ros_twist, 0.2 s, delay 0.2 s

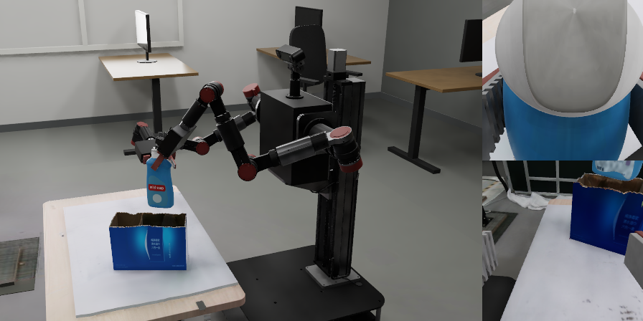R 540 -100 233, -8 95 -29, 100 8 0, 69. L 616 154 344, 49 -32 -81, -58 -82 -2, 50. Base. Camera 955 1745 939, -35 -87 -34, -93 37 0

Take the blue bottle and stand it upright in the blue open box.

right_twist: {linear: {x: 0.000, y: 0.000, z: 0.000}, angular: {x: 0.00, y: 0.00, z: 0.00}}
right_gripper: {position: 0.070}
left_twist: {linear: {x: -0.002, y: 0.040, z: -0.002}, angular: {x: -0.06, y: 0.00, z: 0.20}}
left_gripper: {position: 0.008}
cmd_vel: {linear: {x: 0.000, y: 0.000}, angular: {z: 0.00}}
